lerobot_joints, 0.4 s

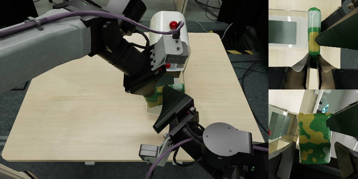R joints 74 83 27 41 37 -94, 224 -1 162, 79 58 -21, 2 30 95, 79. L joints -35 89 77 -49 37 46, 244 41 175, -3 -71 -70, -100 2 3, 12. Camera -39 93 563, 60 -1 -80, 0 -100 1
{"right_j1.pos": 73.8, "right_j2.pos": 83.1, "right_j3.pos": 27.3, "right_j4.pos": 41.0, "right_j5.pos": 36.7, "right_j6.pos": -94.3, "right_grip.pos": 91, "left_j1.pos": -34.5, "left_j2.pos": 89.3, "left_j3.pos": 76.6, "left_j4.pos": -49.0, "left_j5.pos": 37.4, "left_j6.pos": 45.8, "left_grip.pos": 13}

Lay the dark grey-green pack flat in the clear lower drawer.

{"right_j1.pos": 74.0, "right_j2.pos": 82.6, "right_j3.pos": 26.9, "right_j4.pos": 40.6, "right_j5.pos": 36.8, "right_j6.pos": -94.0, "right_grip.pos": 92, "left_j1.pos": -34.7, "left_j2.pos": 89.8, "left_j3.pos": 77.8, "left_j4.pos": -49.4, "left_j5.pos": 37.9, "left_j6.pos": 45.9, "left_grip.pos": 0}
